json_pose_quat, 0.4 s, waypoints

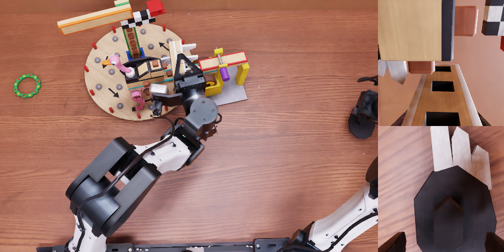R 356 -495 58, 15 -8 -99, -46 -89 0, 58. L 449 20 203, 97 25 1, -1 -1 100, 31. Camera 48 24 895, 32 -2 -95, -3 -100 1
{"right": {"position": [0.356, -0.495, 0.058], "rotation": [0.020, 0.969, -0.233, 0.084], "gripper": 0.058}, "left": {"position": [0.449, 0.020, 0.203], "rotation": [0.432, 0.434, 0.554, 0.563], "gripper": 0.031}}

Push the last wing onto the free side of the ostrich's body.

{"right": {"position": [0.357, -0.498, 0.041], "rotation": [0.023, 0.969, -0.230, 0.085], "gripper": 0.059}, "left": {"rotation": [0.432, 0.434, 0.555, 0.563], "gripper": 0.000}}
